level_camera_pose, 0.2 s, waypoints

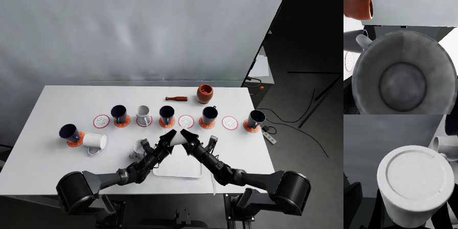R 58 725 354, -68 1 74, 5 100 3, 99. L 10 737 363, 61 -5 79, -6 -100 -2, 80. Camera 952, 0 84 55, 100 0 0
R514681339432501574505600503099 L502684341561495579494400498080

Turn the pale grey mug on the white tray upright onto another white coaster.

R518683329429509569522597509100 L495682351553501585506400497039
